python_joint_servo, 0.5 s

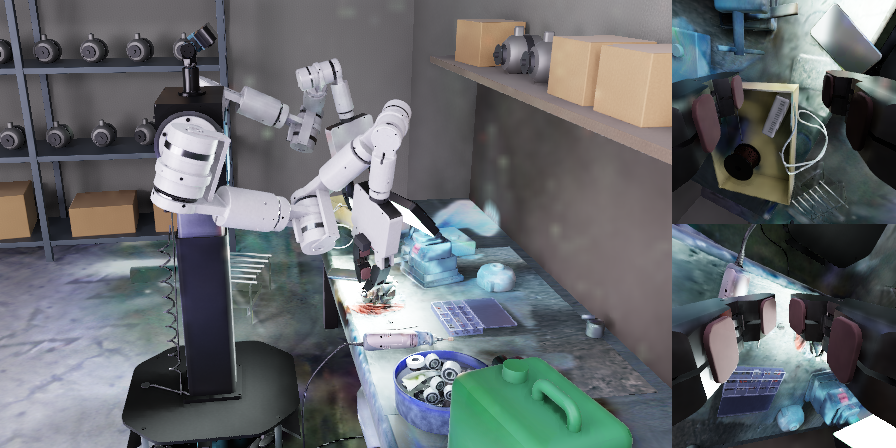R joints 161 -113 -55 -86 145 -144 -45, 431 -276 174, -1 36 -93, -34 88 34, 24. L joints -154 -83 151 -110 -55 123 -14, 522 236 226, 25 5 -97, -91 -33 -25, 100. Camera 134 -1829 914, 13 93 -34, 99 -14 0
right.servo_j([2.802, -1.972, -0.962, -1.494, 2.522, -2.517, -0.787])
right.gripper.move(0.024)
left.servo_j([-2.691, -1.445, 2.634, -1.923, -0.962, 2.142, -0.244])
left.gripper.move(0.100)

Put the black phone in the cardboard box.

left.servo_j([-2.739, -1.497, 2.684, -1.922, -1.056, 2.127, -0.348])
